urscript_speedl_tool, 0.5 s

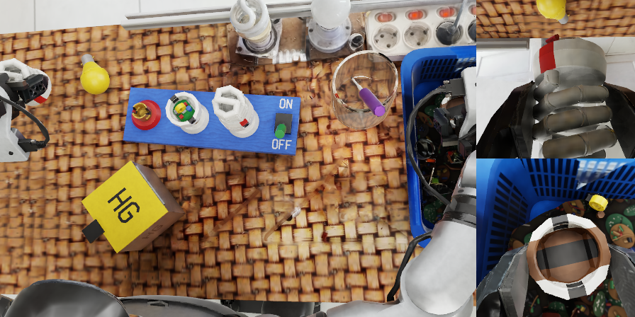R 193 760 183, -6 82 56, 100 1 9, 58. L -436 634 223, -3 83 56, -100 -3 -2, 52. Camera 853, -18 97 15, 98 18 0

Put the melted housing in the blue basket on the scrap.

speedl(in_tool([0.001, 0.001, -0.002, -0.01, 0.00, 0.00]), a=5) # right
rq_move(36) # right
speedl(in_tool([0.000, 0.000, 0.000, 0.00, 0.00, 0.00]), a=5) # left
rq_move(126) # left
